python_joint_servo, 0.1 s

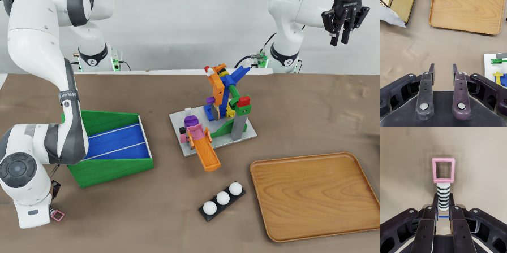R joints 3 42 -4 -77 -11 112 -54, 701 -451 16, -13 -23 -97, 87 -50 0, 16. L joints -33 -60 12 -144 22 103 -35, 331 421 340, 33 9 -94, 25 -97 -1, 31. Camera 1030 -45 896, -58 3 -82, 2 100 2
right.servo_j([0.054, 0.737, -0.077, -1.349, -0.192, 1.956, -0.936])
right.gripper.move(0.016)
left.servo_j([-0.582, -1.047, 0.209, -2.521, 0.383, 1.797, -0.615])
left.gripper.move(0.031)

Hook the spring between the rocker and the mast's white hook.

right.servo_j([0.055, 0.712, -0.077, -1.336, -0.191, 1.918, -0.944])
right.gripper.move(0.001)
left.gripper.move(0.032)
